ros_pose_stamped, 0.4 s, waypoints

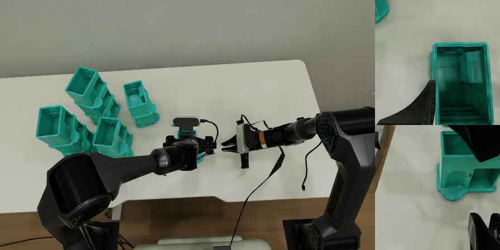R 278 -95 81, 0 86 -51, 100 0 0, 12. L 288 22 113, 47 -5 -88, -2 -100 4, 93. Camera 25 8 852, 40 3 -91, -1 -100 -4
right_pose: {position: {x: 0.2784, y: -0.0952, z: 0.0811}, orientation: {x: -0.614, y: -0.616, z: -0.351, w: 0.347}}
right_gripper: {position: 0.0122}
left_pose: {position: {x: 0.2879, y: 0.0224, z: 0.1135}, orientation: {x: 0.970, y: -0.007, z: 0.243, w: 0.022}}
left_gripper: {position: 0.0930}

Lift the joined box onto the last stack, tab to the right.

right_pose: {position: {x: 0.2778, y: -0.0963, z: 0.0811}, orientation: {x: -0.615, y: -0.615, z: -0.350, w: 0.348}}
right_gripper: {position: 0.0119}
left_pose: {position: {x: 0.2928, y: 0.0336, z: 0.1138}, orientation: {x: 0.969, y: -0.002, z: 0.248, w: 0.000}}
left_gripper: {position: 0.0940}
